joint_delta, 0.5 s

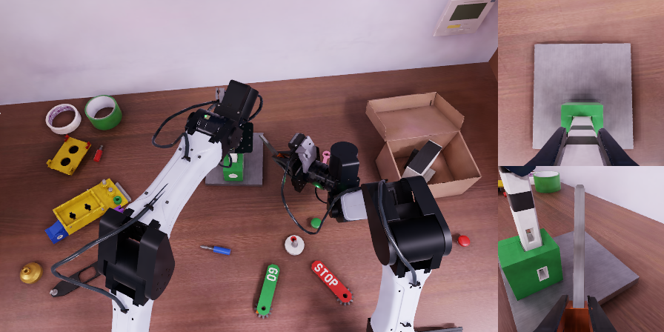R joints 3 118 47 51 -45 -14, 453 -98 90, 62 75 -24, 77 -64 0, 14. L joints -31 125 115 -53 -12 -20, 477 12 156, 49 -5 -87, -12 -99 -1, 20. Camera -1 1 919, 47 -3 -88, -9 -100 -2

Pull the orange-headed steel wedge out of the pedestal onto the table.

R500500500500500500486 L501494469528502504480
